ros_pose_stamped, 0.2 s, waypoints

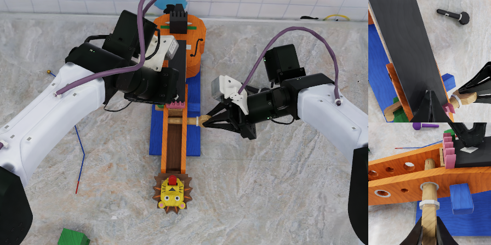R 390 -57 111, -2 86 -50, 100 -1 -6, 11. L 431 18 152, 29 -53 -80, -33 -84 43, 0. Camera 1 8 841, 47 -2 -88, 1 -100 2
right_pose: {position: {x: 0.3896, y: -0.0567, z: 0.1106}, orientation: {x: -0.627, y: -0.598, z: -0.335, w: 0.370}}
right_gripper: {position: 0.0107}
left_pose: {position: {x: 0.4307, y: 0.0182, z: 0.1522}, orientation: {x: 0.941, y: -0.124, z: 0.186, w: 0.255}}
left_gripper: {position: 0.0000}

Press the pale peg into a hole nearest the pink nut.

right_pose: {position: {x: 0.3799, y: -0.0328, z: 0.1262}, orientation: {x: -0.561, y: -0.633, z: -0.394, w: 0.359}}
right_gripper: {position: 0.0000}
left_pose: {position: {x: 0.4139, y: 0.0226, z: 0.1278}, orientation: {x: 0.947, y: -0.123, z: 0.163, w: 0.246}}
